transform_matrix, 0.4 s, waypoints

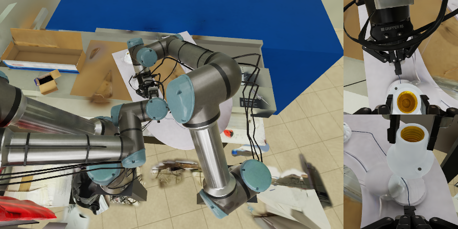R 397 156 43, -46 -21 -86, -42 91 0, 1. L 316 121 110, 49 11 -87, 21 -98 0, 44. Camera -144 39 942, 46 0 -89, 5 -100 2
right matrix: -0.780 -0.422 -0.462 0.397 -0.364 0.906 -0.214 0.156 0.509 0.001 -0.861 0.043; gripper: 0.001
left matrix: 0.848 0.213 0.486 0.316 0.185 -0.977 0.107 0.121 0.497 -0.001 -0.868 0.110; gripper: 0.044

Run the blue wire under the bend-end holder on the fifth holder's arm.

right matrix: -0.764 -0.468 -0.445 0.396 -0.404 0.884 -0.236 0.158 0.504 0.000 -0.864 0.038; gripper: 0.000
left matrix: 0.849 0.205 0.488 0.317 0.178 -0.979 0.101 0.122 0.498 0.001 -0.867 0.111; gripper: 0.004
